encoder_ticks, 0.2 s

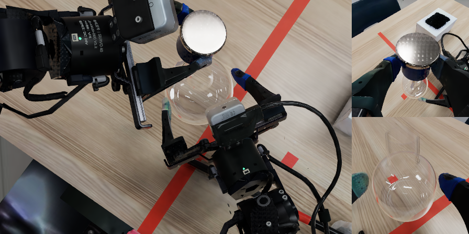R joints 12 15 -42 56 4 23 20, 294 42 76, 51 81 -29, 85 -53 -1, 93. L joints -2 -42 21 123 -43 -7 38, 297 54 257, 65 -62 -44, -69 -73 1, 39. Camera 139 -23 818, 14 9 -99, 56 -83 0
2179,2213,1571,2687,2091,2310,2281,93,2023,1565,2282,3448,1564,1971,2480,39

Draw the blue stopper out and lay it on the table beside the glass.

2173,2215,1574,2706,2095,2308,2287,95,2022,1501,2235,3508,1507,2058,2629,0
